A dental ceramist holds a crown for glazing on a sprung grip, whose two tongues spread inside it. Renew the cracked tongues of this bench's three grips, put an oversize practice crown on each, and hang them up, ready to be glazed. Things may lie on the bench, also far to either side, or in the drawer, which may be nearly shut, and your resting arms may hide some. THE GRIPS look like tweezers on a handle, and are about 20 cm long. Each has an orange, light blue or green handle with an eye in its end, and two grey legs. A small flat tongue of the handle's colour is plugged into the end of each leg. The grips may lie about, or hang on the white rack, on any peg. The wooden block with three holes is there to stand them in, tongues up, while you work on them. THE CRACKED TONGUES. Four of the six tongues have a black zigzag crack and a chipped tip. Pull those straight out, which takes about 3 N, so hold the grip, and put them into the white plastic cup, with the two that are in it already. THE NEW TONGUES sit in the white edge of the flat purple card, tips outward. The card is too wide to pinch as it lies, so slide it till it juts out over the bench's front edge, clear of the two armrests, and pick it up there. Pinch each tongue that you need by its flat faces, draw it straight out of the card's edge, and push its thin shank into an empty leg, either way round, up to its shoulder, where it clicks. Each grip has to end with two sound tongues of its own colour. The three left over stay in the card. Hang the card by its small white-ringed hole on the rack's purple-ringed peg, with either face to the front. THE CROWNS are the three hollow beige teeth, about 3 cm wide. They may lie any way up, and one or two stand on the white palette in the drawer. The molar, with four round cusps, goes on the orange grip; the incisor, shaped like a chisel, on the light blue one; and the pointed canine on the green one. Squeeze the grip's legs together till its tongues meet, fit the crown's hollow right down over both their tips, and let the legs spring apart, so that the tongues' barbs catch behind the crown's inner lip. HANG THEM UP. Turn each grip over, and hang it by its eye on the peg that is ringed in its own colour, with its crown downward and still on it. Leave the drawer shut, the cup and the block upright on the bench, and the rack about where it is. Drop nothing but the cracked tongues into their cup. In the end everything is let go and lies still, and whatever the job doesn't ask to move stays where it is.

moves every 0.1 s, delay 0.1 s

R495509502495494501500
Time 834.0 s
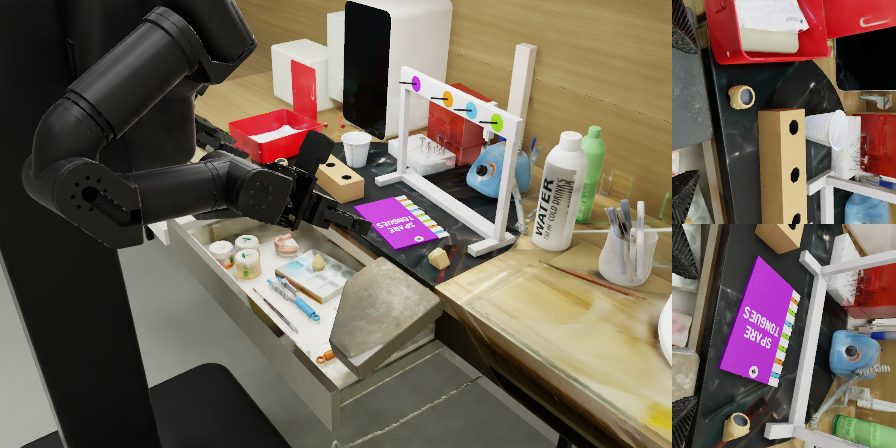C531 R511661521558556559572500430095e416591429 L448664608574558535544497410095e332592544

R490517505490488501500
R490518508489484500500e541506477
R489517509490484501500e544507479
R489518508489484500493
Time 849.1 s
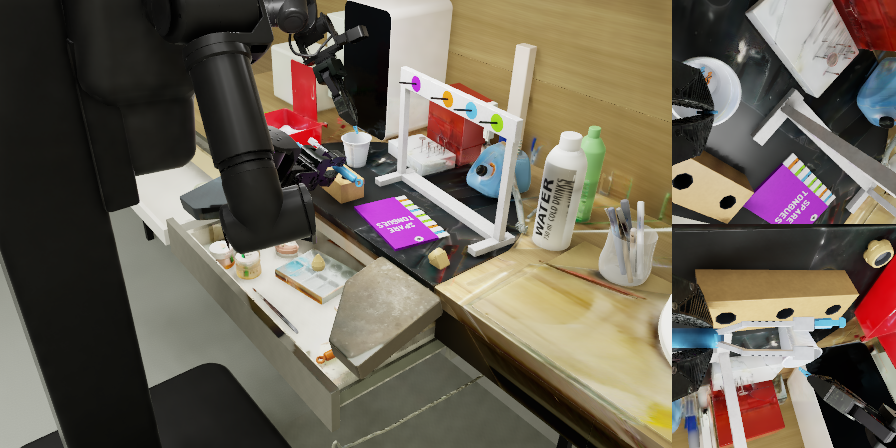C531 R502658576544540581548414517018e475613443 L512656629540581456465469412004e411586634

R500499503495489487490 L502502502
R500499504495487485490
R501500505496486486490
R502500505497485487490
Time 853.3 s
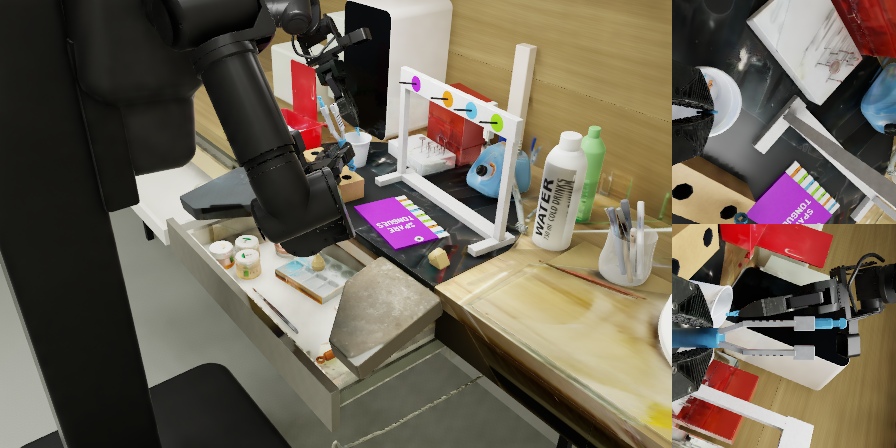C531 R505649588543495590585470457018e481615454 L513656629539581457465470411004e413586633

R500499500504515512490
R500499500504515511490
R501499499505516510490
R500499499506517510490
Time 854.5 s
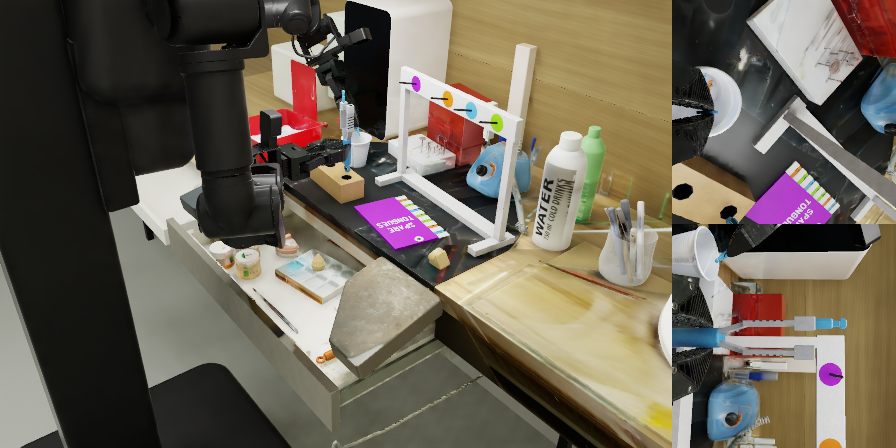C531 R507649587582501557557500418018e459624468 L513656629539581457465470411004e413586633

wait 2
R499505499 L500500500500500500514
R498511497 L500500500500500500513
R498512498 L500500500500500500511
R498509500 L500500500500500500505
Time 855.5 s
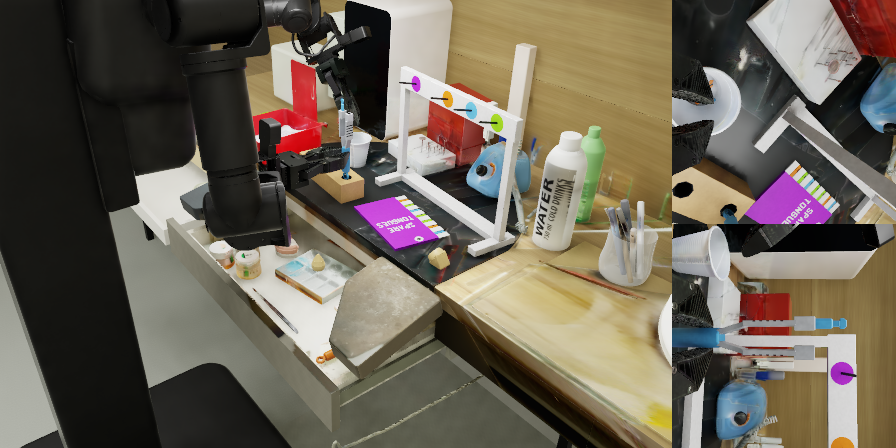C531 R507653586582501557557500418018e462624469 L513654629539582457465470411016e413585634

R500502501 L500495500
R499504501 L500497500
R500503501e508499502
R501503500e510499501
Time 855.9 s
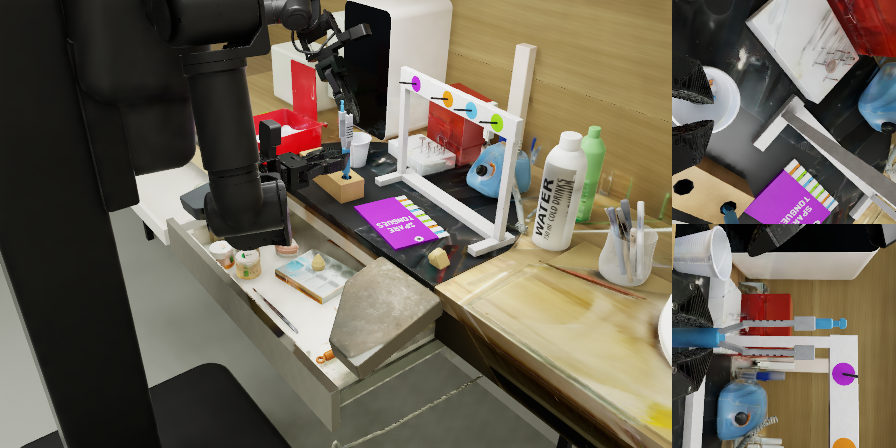C531 R506655586582501557557500418018e463624470 L513653629539582457465470411016e413585634

R502502501
R501504501
R500502501
hold
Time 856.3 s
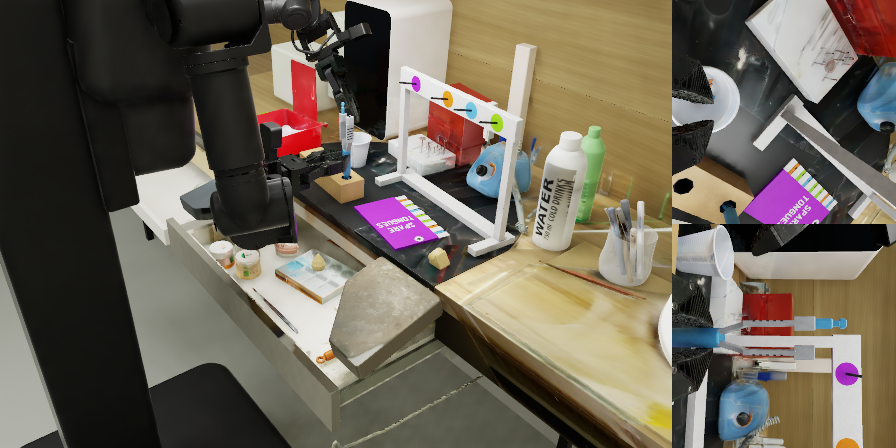C531 R507656586582501557557500418018e464624471 L513653629539581457465470411016e413585634

hold
hold
R499504500501499500490
R498507499
R498507499
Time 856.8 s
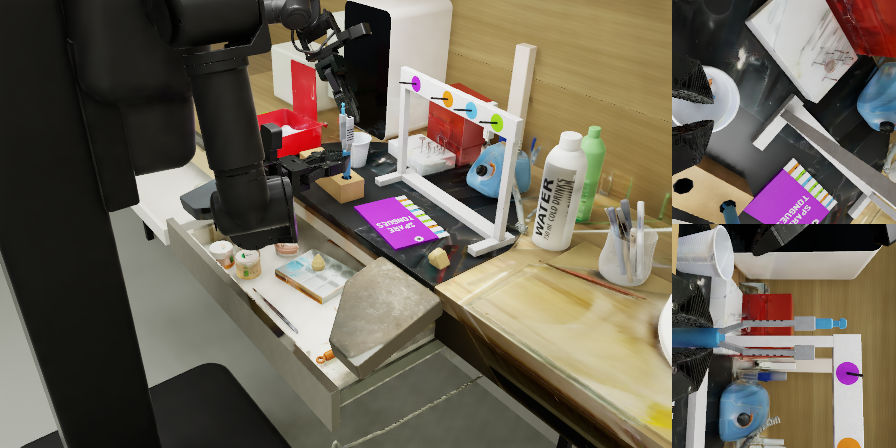C531 R507657586582500558558500418018e464624471 L513653629539581457465470411016e413585634

R499504500
R499503500
R500503500e508499503
R500503501e509499504
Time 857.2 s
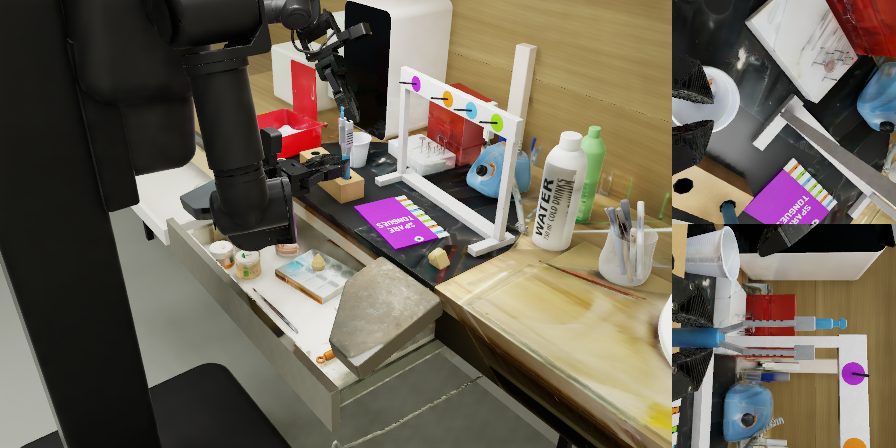C531 R507658586582500558558501418018e465624472 L513653629539581457465470411016e413585634

R500503501
R500504500
R500505500
R500505501
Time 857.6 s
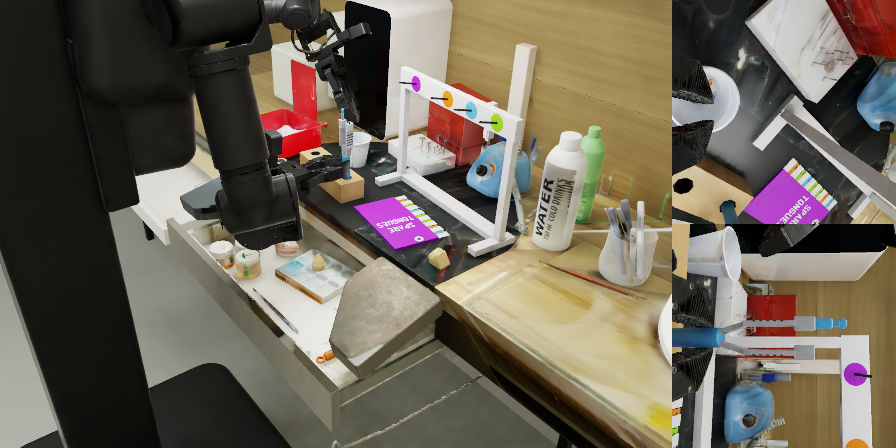C531 R507659586582500558558500418018e466624473 L513653629539581457465470411016e413585634

R500503501
Re505499502
Re505499501
hold
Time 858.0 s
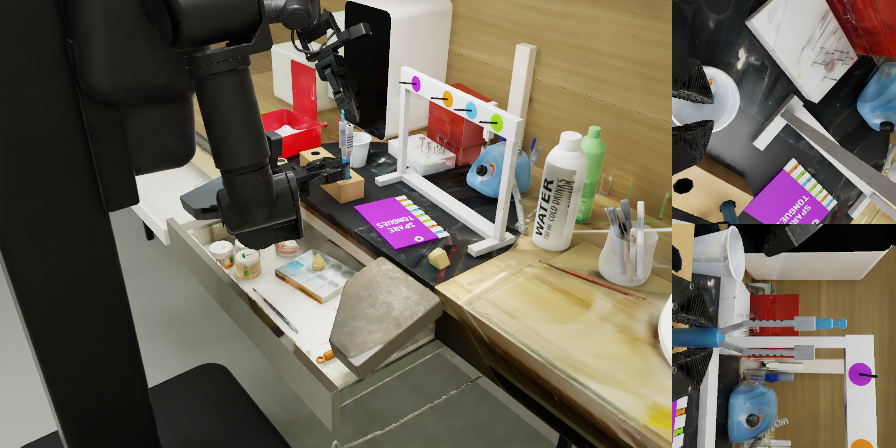C531 R507660587582500558558500418018e466624474 L513653629539581457465470411016e412585634

hold
hold
R500505500 L486498502504505500500
R500510500 L471495504509511499500
R500509501 L473498505508510500500
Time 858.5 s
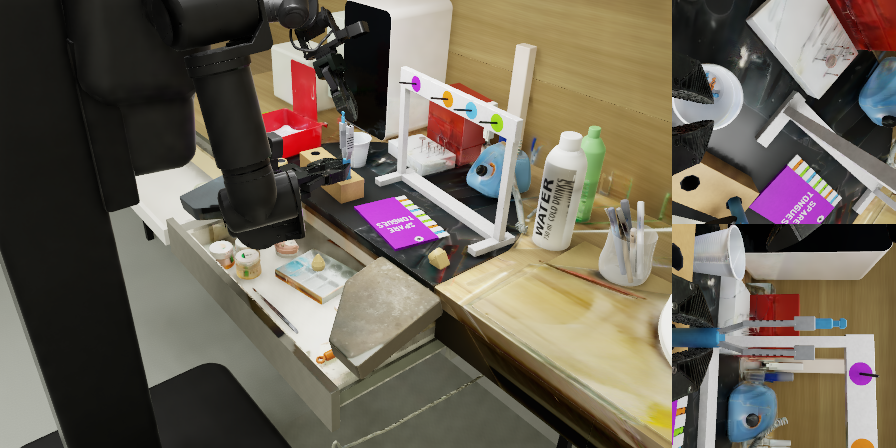C531 R507662586582500558558500418018e467624475 L508651630537583459458475413016e409583636

R500503501500500500514 L472500504508511500500
R500500501500500500512 L468499506511514500500
R500499501500500500510 L476499507508509500500
Re508499503 L478499506508510500500
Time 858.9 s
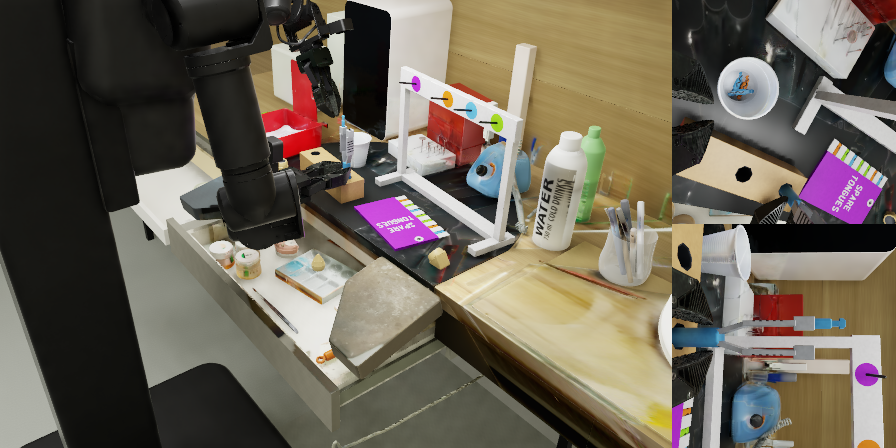C531 R507663586582500558558500418028e466624476 L497650632531588464446485417016e398579640

Re509499503 L472499510510514499500
R488497493 L470500513511514499500
R476498482 L474501513510513500500
R471501480 L480501509507511500500
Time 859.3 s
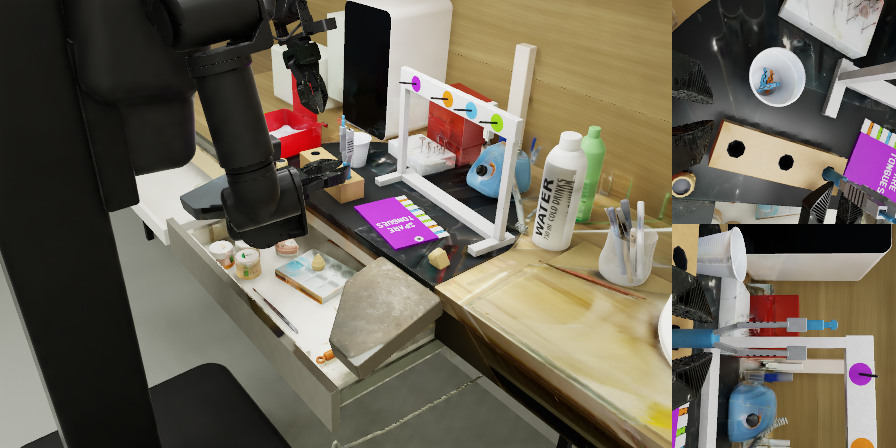C531 R503661584582499558558500418028e467624475 L487649636526592471430497428016e389575642

R483503488 L479502513508512500500
R494503495 L475503518511515500505
R499502498 L473503521511516500506
R499502498 L474504522511516500505
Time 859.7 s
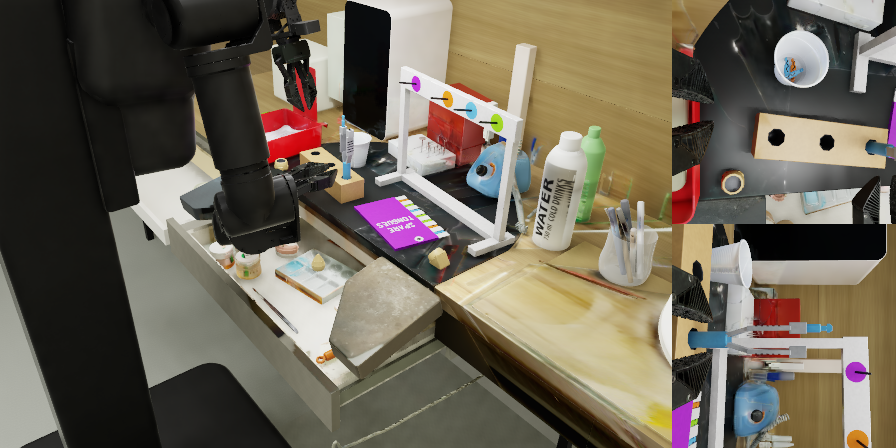C531 R499661581581500558558500419028e466624471 L478649643522595479417507444020e382571643

R499502498 L476505525511516500505
R499502498 L477506525511516501500
Re496500498 L478507528511516501505
Re495500498 L479508528510516501500
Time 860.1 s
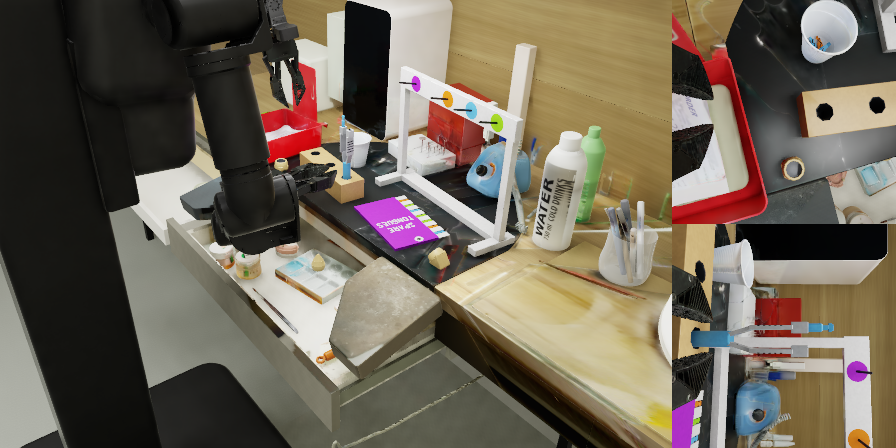C531 R499662581582500558558500418028e465624471 L468651654518598491405514471025e375567643

L480509531510516502500
L480509533510516502500
L481509533510516502505
L480509534510515502505
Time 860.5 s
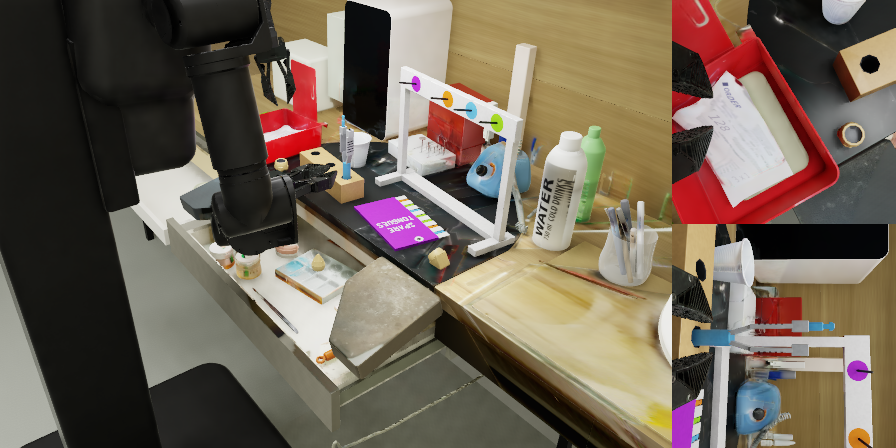C531 R499662581582500558558500418028e465624471 L462653665515599500401515494027e373566643

L488506521506509501500
L487506522505509501500e499504499
L485508527507513502500e500505499
L485509522505509502500
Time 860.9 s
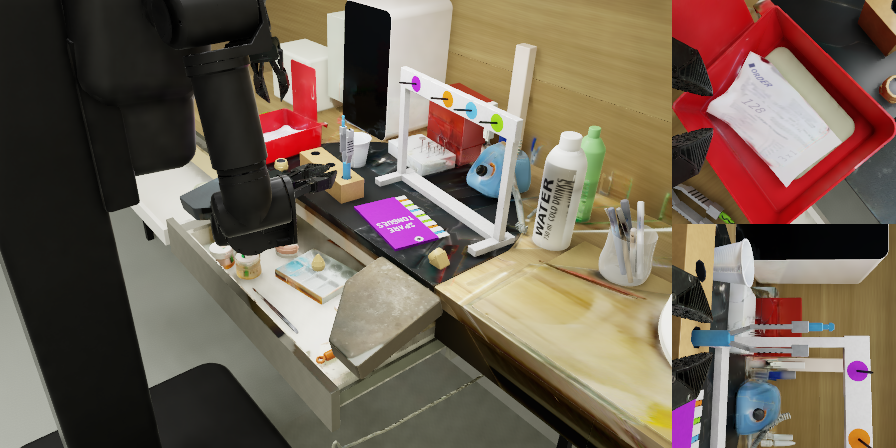C531 R499662581582500558558500418028e464624471 L456656676514599508402513513031e372566643

L486508520505509502505
L484508526507513502505
L485506524506510502500
L483506523505509502500
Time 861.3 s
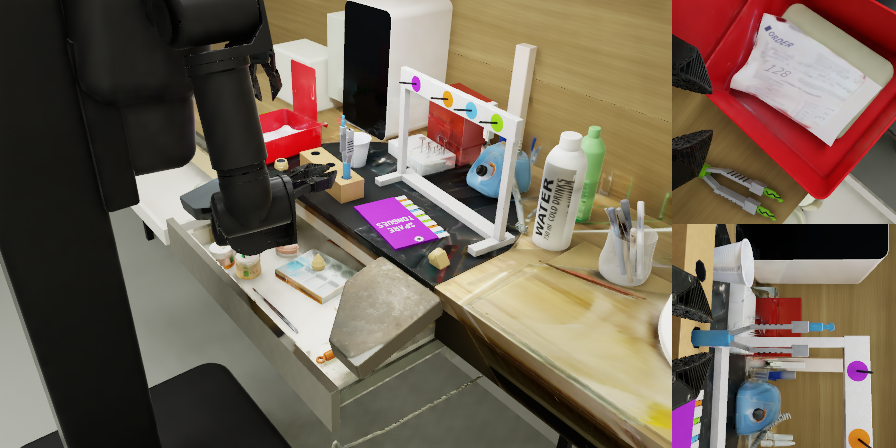C531 R499662581582500558558500418028e464624471 L449658686513598514405508530035e373566643

L481507525505512502500
L479507526505511503500
L483505521504508502500
L486504515503506501500
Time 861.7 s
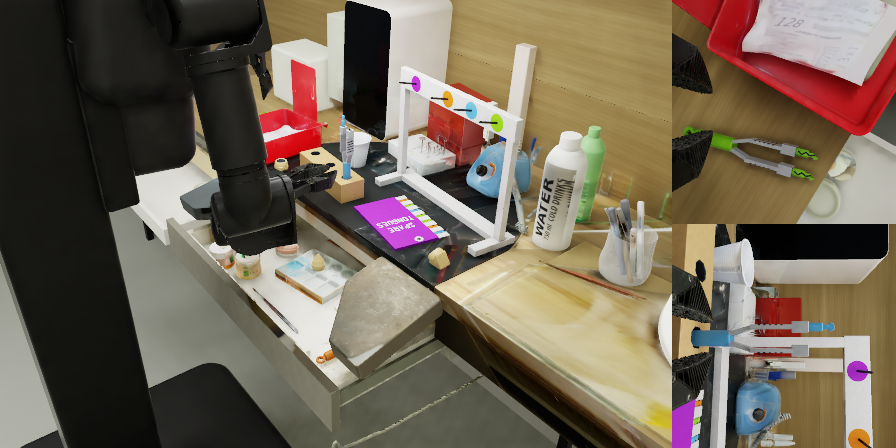C531 R499662581582500558558500418028e464624471 L442660695513597519410504544035e373565643

L487504513502505501500
L488503511502504501500
L491502508502504501500
L493502506501503501500
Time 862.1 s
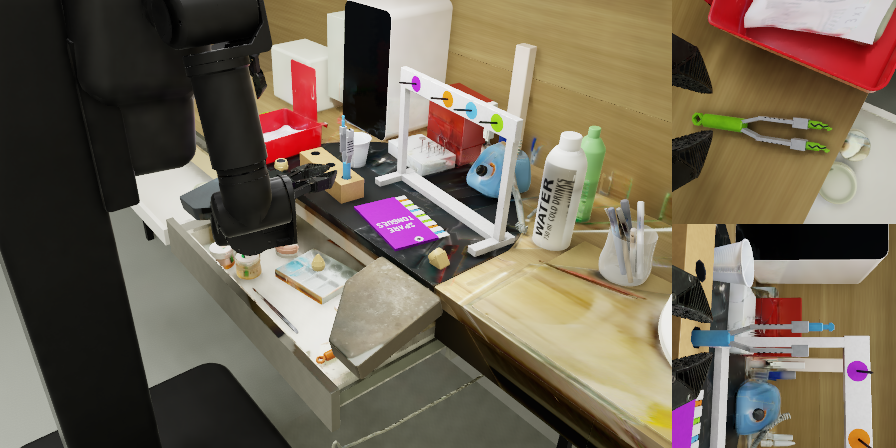C531 R499662581582500558558500418028e464624471 L439661698514597521413502549035e373565643

L493502505501502501500
L494503506501502501500
L493503505501503501500
L494502505
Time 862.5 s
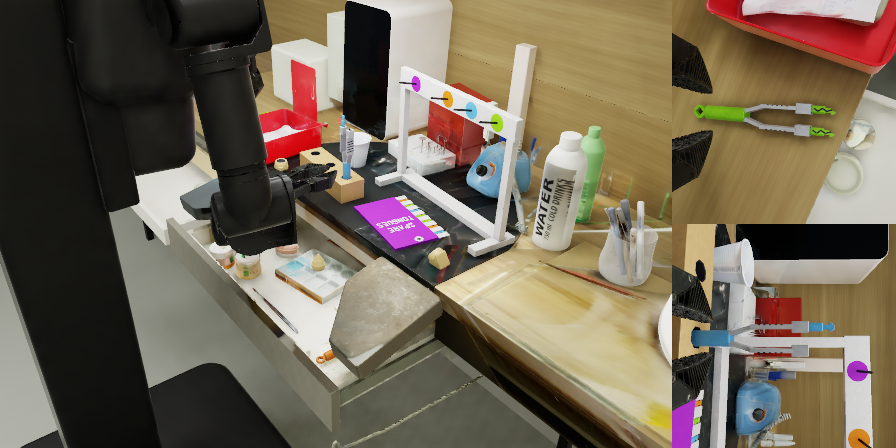C531 R499662581582500558558500418028e464624471 L437661701514597522415501552035e373565643

L495502503
L497502501
L498502500
L498502500
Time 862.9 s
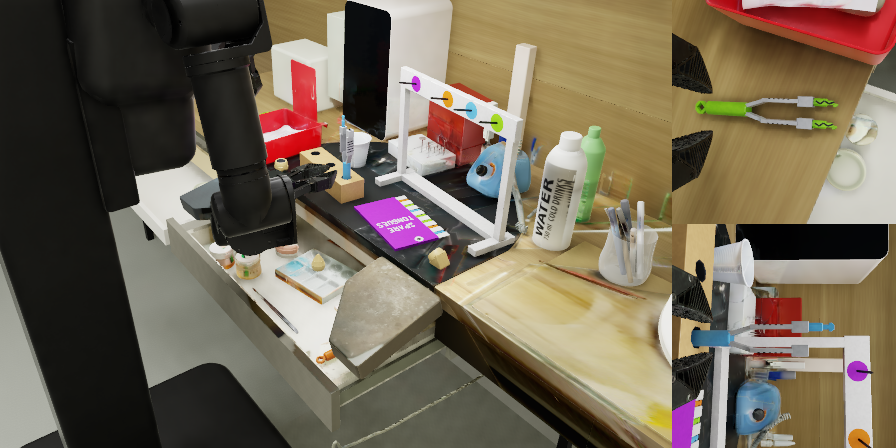C531 R499662581582500558558500418028e464624471 L436662701514597522415500553035e373565643

L498502500
L498502500
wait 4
L502513501500502500500
L504526503500504500500
L504531501500503500500
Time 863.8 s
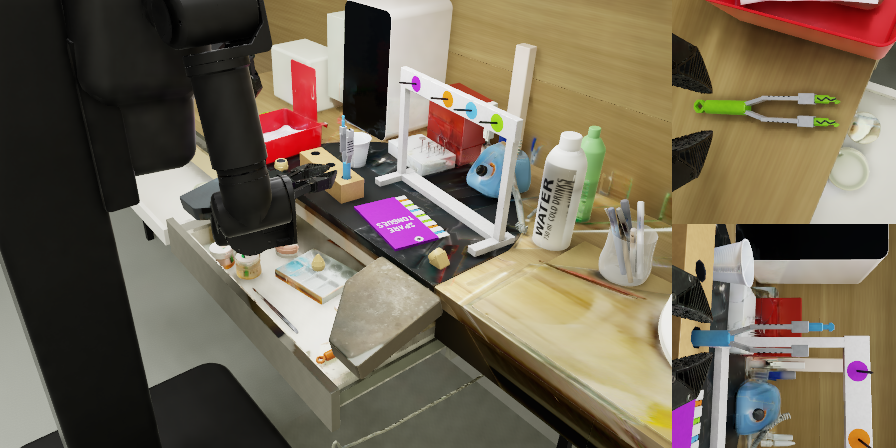C531 R499662581582500558558500418028e464624471 L437666702515597522417500555035e375566643

L502526501500502500500
L501521501
L500513501
L500511500
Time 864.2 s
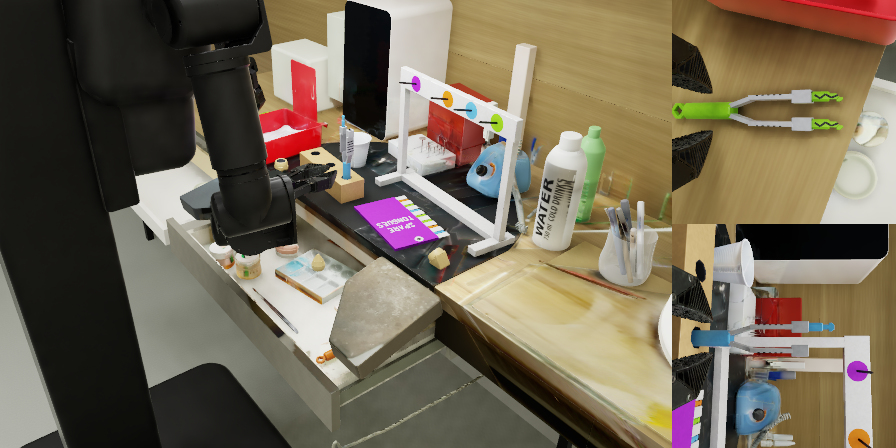C531 R499662581582500558558500418028e464624471 L438674703515596521418501557035e379570643

L500510501
L500511500
L500510501
L500509501
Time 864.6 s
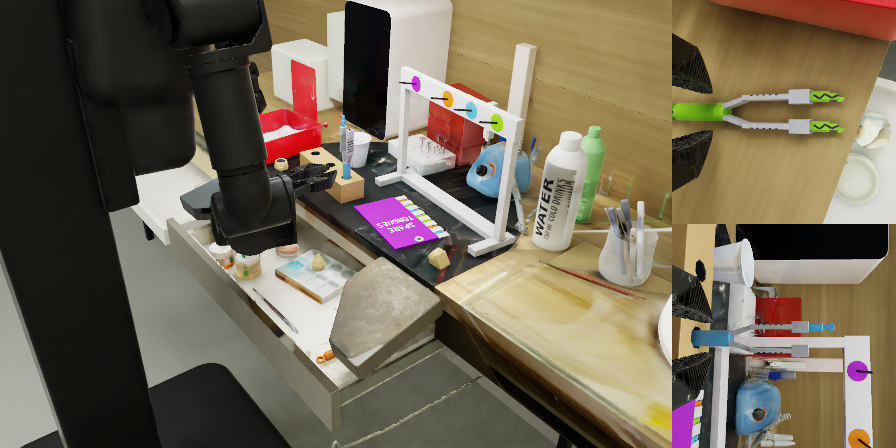C531 R499662581582500558558500418028e464624471 L438678704515596521418501557035e381571643

L500509500
L500508500
L500507500
L500504500500500500465
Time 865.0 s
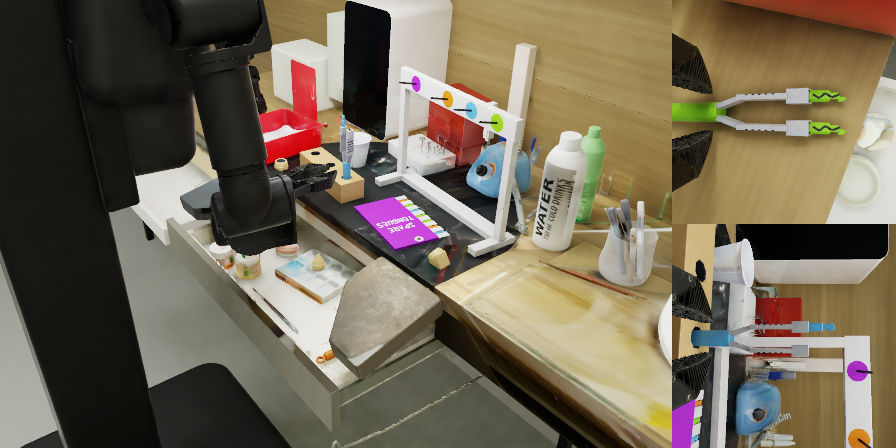C531 R499662581582500558558500418028e464624471 L439681704515596521418501557031e383573643

L499502500500500500465
L499501500500500500474
L499501500500500500484
L499501500500500500484
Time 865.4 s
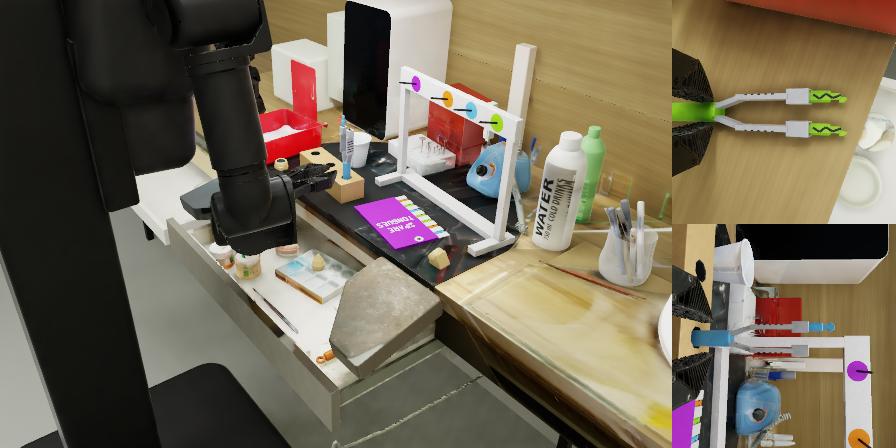C531 R499662581582500558558500418028e465624471 L439681704516596521418501557018e383573643

L498501500500500501484
L498501500
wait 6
R499494503499496500500 L500486499498499497490
R498489505499492501500 L500471500497497493490
R500488503499492501500 L502464505498495491490
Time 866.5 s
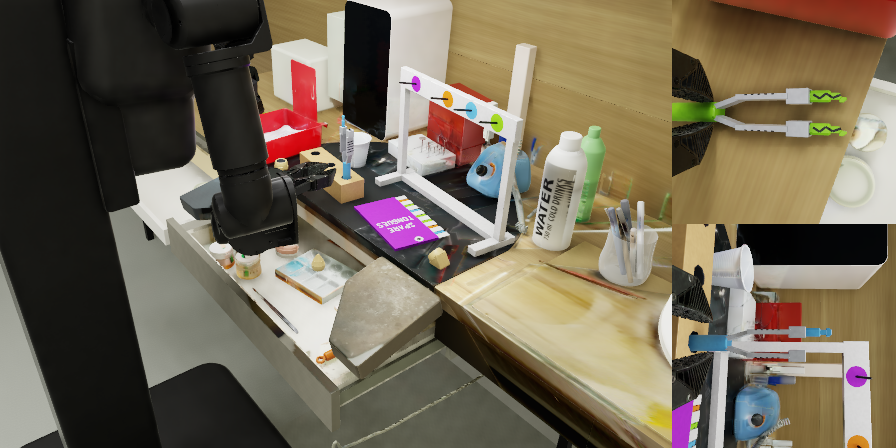C531 R498660582578501562562500422028e467623468 L438677702518597519417504556018e380571643

R498483501498490500500 L504464504497493488490
R494476502498488501500 L506465500495491485490
R494472500497488502500 L503463498494489484490
R493470500497488502500 L504463493494489484490
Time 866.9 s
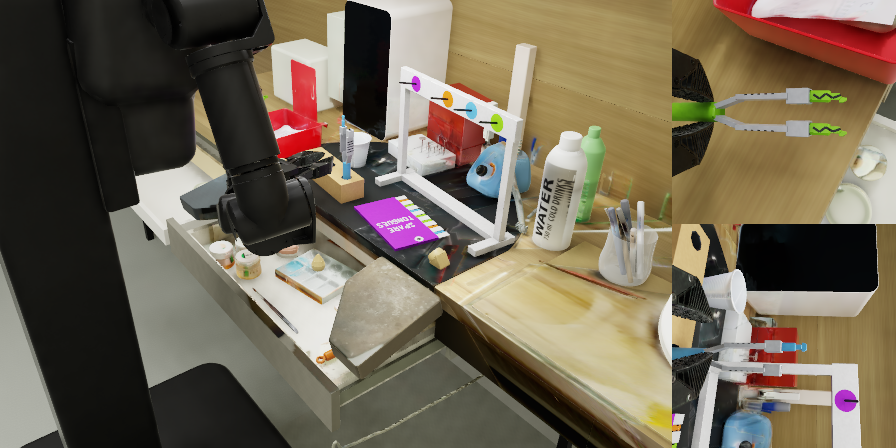C531 R495652583567506574574499432028e475619459 L439664701533593515413524544018e369564642

R493469500497488502500 L506463486494488485490
R494470500497488503500 L507464480494488486490
R495470501497488503500 L509465473494488487490
R497470502496488503500 L510467469493487487490
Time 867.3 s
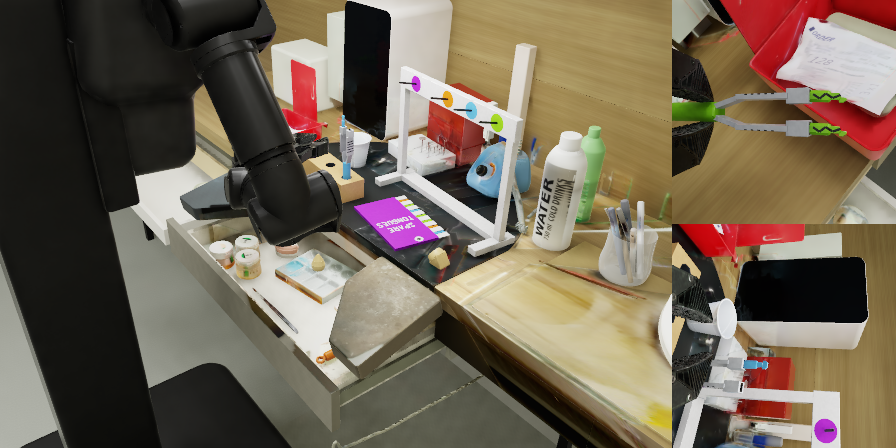C531 R491641584553513584585500447028e485613451 L443649694550586514414545525018e355556638

R499474502497489502500 L510474467494489489490
R501476503498491502500e516485489 L510479468495490491490
R502484502497493502500e512488492 L511482471495492492490
R503483503498493502500 L512485471495492492490
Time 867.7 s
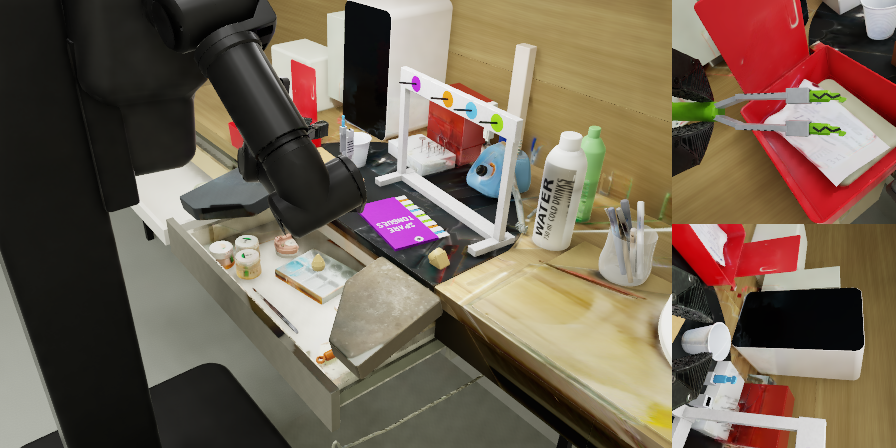C531 R490632586538520590592503460028e493606446 L448640680560579516420560506018e346547632

R502485503497493502500 L514485471495491491490
R504484503498493501500 L515487469495492492490e493484493
R504484505498493502500 L516489470495492492490e496487496
R506487505497493502500 L518491469495491491490
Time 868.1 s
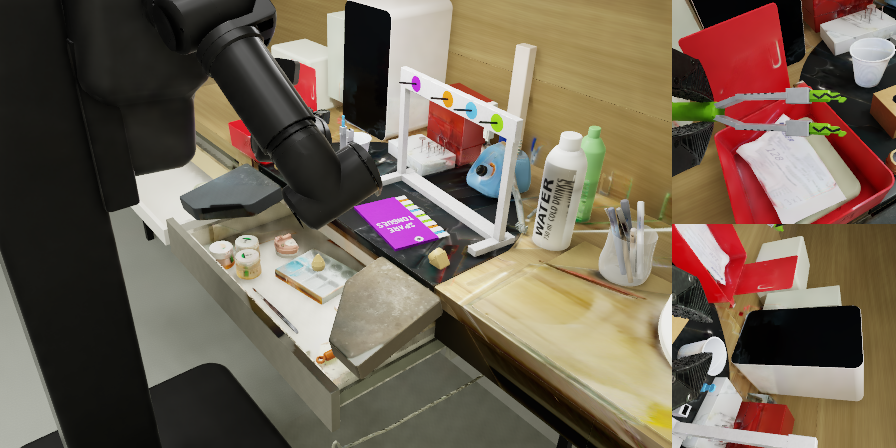C531 R489628587529525592595505469028e498602445 L453637670566573518427568493018e343544630

R506486506497493501500 L517492470495492491490
R508489506497493502500 L518496469495492491490
R508489507497493502500 L521497471495492491490
R509490507497494501500 L522498469494493491490
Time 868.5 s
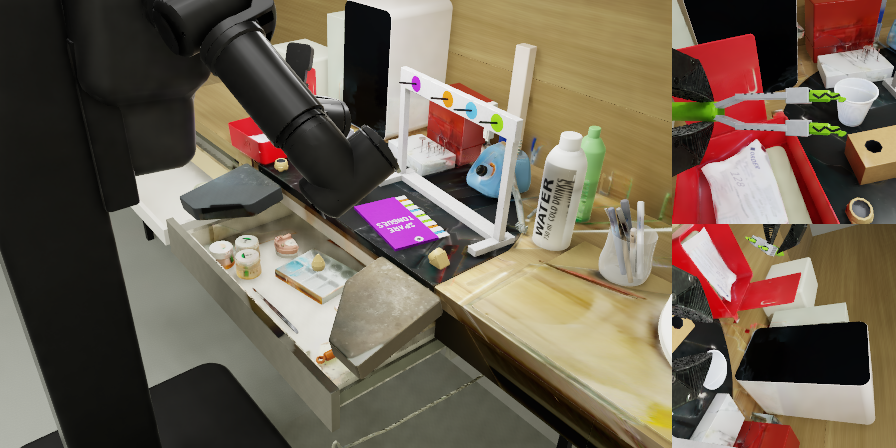C531 R490624589517531593598508479028e504597446 L460635658572566522437575480018e343544630

R509491508498493502500 L523500472494493491490
R511494509497493503500 L525503473494493490490
R514496508496494502500 L524503474494494490490
R513496510497494502500 L524507476493494491490
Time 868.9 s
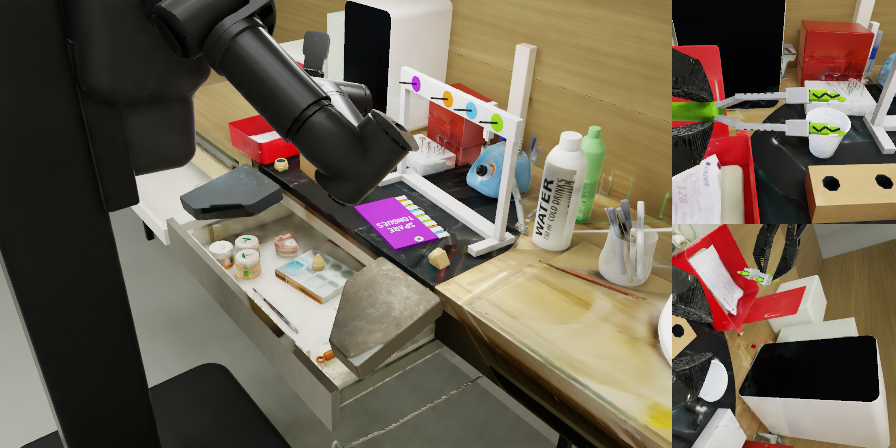C531 R492623592505536593599512490028e509593449 L470637648578557524451581467018e348552633

R513498511497494502500 L526510478493493491490
R513499511497495502500 L526511478493494491490
R514500512497495503500 L526513480493495491490
R514503513496494504500 L526516485493495491490
